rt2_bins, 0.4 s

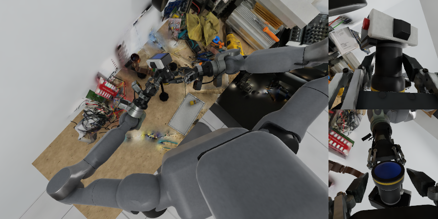R 366 -8 376, 15 99 3, -61 7 79, 77. L 404 2 406, 45 -78 44, -63 7 78, 50. Camera 172 95 1094, 11 -5 -99, -39 -92 0

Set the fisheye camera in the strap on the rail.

0 128 128 128 128 128 128 46 128 128 128 128 128 128 230
